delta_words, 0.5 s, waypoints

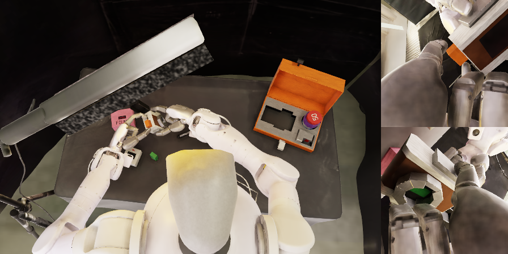R -143 1141 430, -80 52 -29, 35 2 -94, 78, tips -49 -60 200, -48 -154 197, -18 -80 97, 2 -80 89, 20 -86 80. L -178 1098 413, 95 3 32, -32 5 95, 43, tips -44 76 198, -40 130 199, -16 78 99, 5 79 94, 23 83 83. Camera 1272, -1 94 34, 100 1 0

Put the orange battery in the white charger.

R right 0 close 12t500501500i500500500 L right 5 away 2 tipaway 0 close 27t505508498i503491498m500500500r500500500
